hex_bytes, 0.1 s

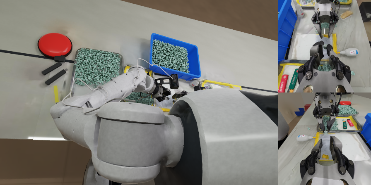R 421 739 389, -99 16 -3, -3 0 100, 24. L 373 729 389, 84 54 2, 2 0 -100, 9. Camera 802, 26 85 46, 96 -29 0

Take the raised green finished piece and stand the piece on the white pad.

7F78007FE800800800D007F57F57F28017F9806F56
